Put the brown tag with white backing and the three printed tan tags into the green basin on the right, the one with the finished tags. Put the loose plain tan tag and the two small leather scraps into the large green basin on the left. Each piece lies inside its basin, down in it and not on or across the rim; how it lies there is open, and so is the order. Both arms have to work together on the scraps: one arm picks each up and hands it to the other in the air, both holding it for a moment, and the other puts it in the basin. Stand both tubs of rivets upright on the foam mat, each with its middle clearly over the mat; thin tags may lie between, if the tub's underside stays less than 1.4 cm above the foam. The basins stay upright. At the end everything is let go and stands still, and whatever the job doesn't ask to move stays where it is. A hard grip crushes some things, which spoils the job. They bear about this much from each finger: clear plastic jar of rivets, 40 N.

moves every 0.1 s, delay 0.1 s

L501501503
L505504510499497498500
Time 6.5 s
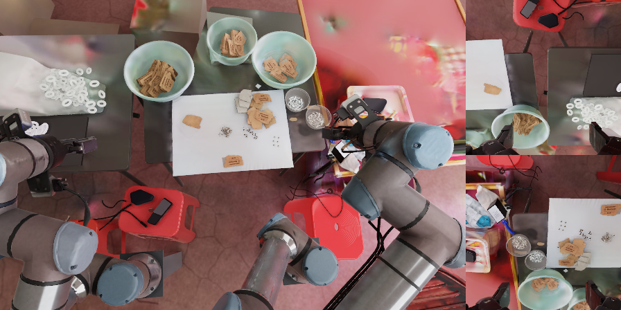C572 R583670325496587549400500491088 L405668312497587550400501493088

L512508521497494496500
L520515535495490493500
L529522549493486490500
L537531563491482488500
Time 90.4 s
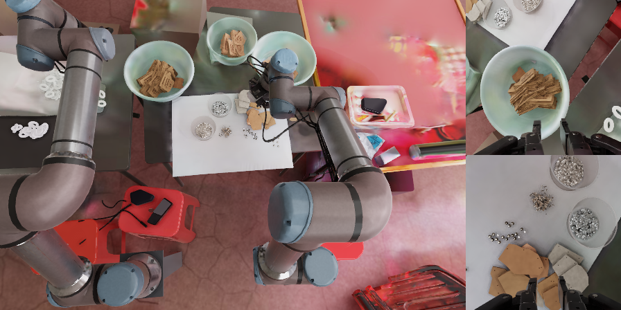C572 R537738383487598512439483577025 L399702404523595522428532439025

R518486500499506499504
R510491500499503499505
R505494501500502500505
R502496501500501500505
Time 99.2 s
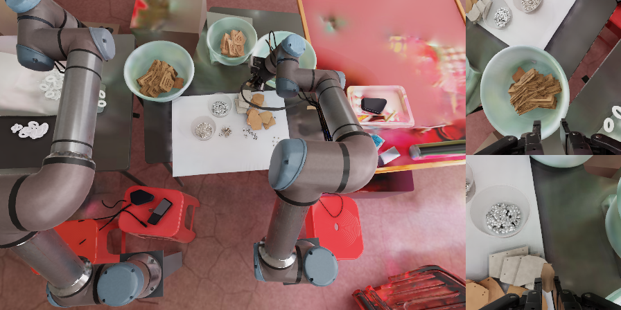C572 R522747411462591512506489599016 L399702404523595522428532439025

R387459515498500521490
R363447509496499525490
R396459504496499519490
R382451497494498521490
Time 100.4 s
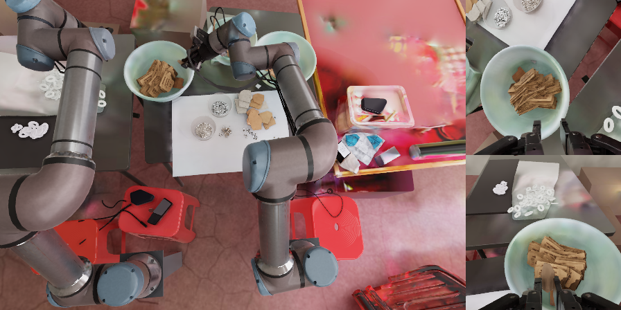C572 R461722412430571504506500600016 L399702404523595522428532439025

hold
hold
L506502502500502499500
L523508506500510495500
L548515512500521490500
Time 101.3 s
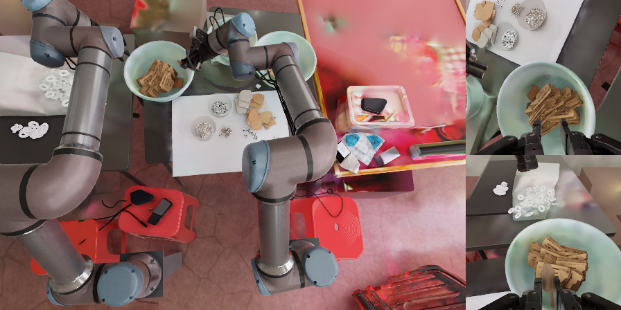C572 R461722412429571504506500600016 L418708408542590514419544461025

L617522516509546469500
L602517512510539472500
L578512509508529477500
L552507506506518484500
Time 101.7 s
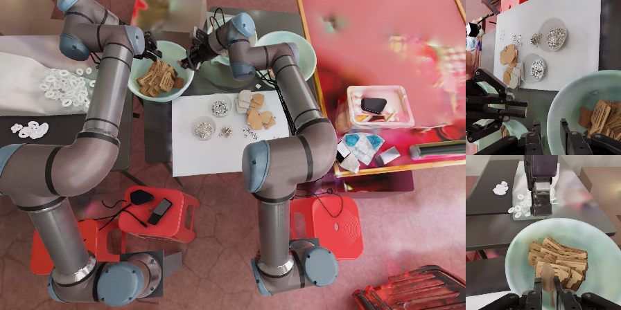C572 R461722412429571504506500600016 L445713412565576500424565495025

L531504503503511491500
L516502502502505495500
L508501501501503498500
L504501500
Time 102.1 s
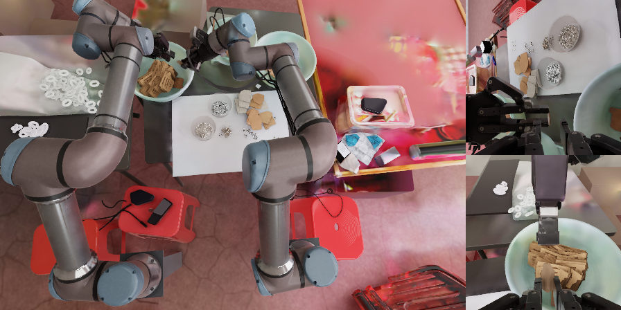C572 R461722412429571504506500600016 L452714413570571496429570503025

L502501500
hold
hold
hold
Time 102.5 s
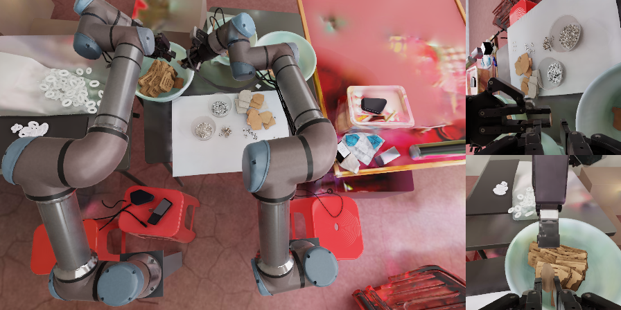C572 R461722412429571504506500600016 L452714413570571496429571504025

L502502500
L503504500
L505506499
L505507499
L505508499
L505507499
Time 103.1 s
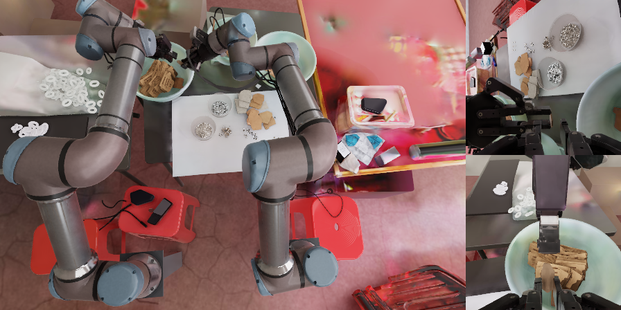C572 R461722412429571504506500600016 L454715413570571496429571504025

L504506499
L504505499
L503505499
L503504499
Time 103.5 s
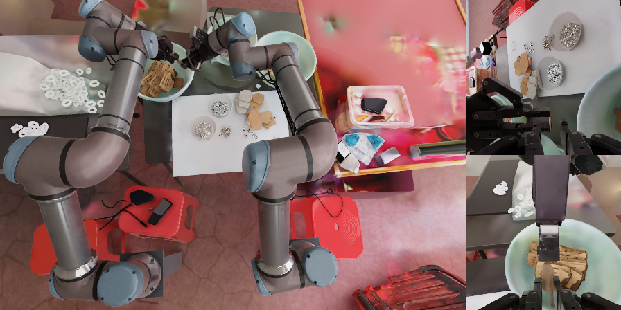C572 R461722412429571504506500600016 L455717413570571496429571504025

L503503499
L503503499
L502503499
L502502499
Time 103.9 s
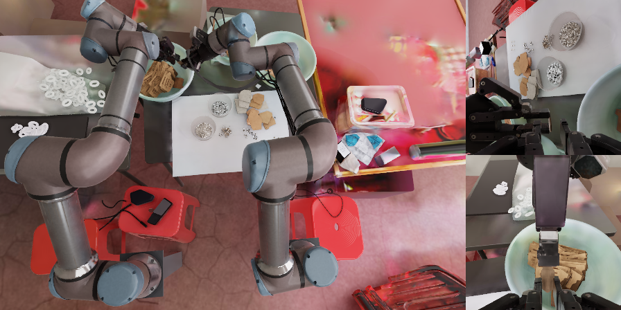C572 R461722412429571504506500600016 L456718413570571496429571504025

L502502499
L502502499
L502502499
L502502499
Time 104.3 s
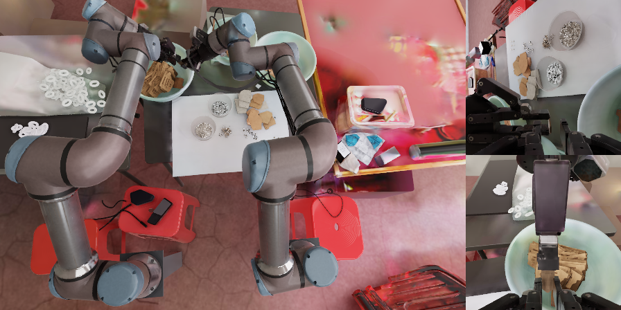C572 R461722412429571504506500600016 L456719413570571496429571504025

L502502499
L502501499
L501500499500499500475
L501499499500499500475
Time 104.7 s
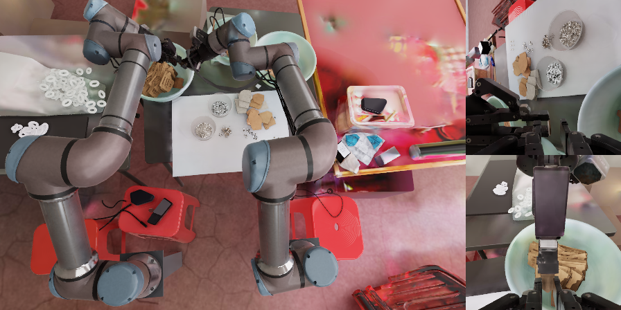C572 R461722412429571504506500600016 L457720412570571496429571504025

L500499499500499500475
hold
L500498499500500500490
hold
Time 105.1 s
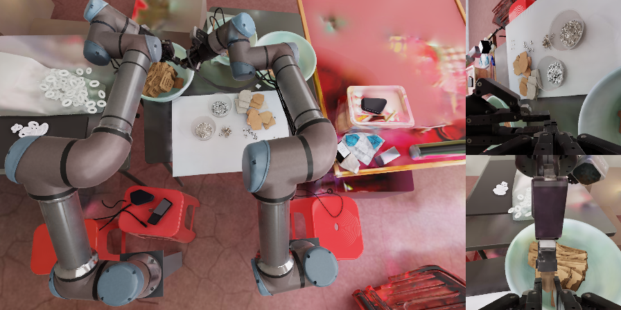C572 R461722412429571504506500600016 L457719412571571496429571504001

hold
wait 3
R501500501500500500514
R501500501500500500514
R501500501500500500514
